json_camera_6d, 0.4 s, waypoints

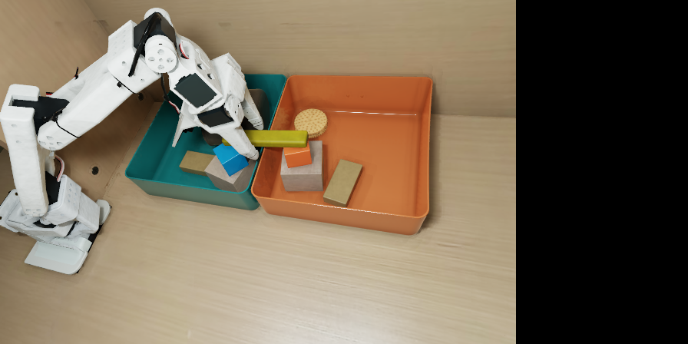R -4 -45 407, 53 43 73, 14 -90 42, 34. Camera 402, -24 -52 -82
{"arm": {"position": [-0.004, -0.045, 0.407], "rotation": [-0.837, 0.120, 0.533, 0.140, -0.896, 0.422], "gripper": 0.034}}

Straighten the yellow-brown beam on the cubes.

{"arm": {"position": [-0.003, -0.042, 0.412], "rotation": [-0.850, 0.114, 0.514, 0.142, -0.891, 0.432], "gripper": 0.000}}
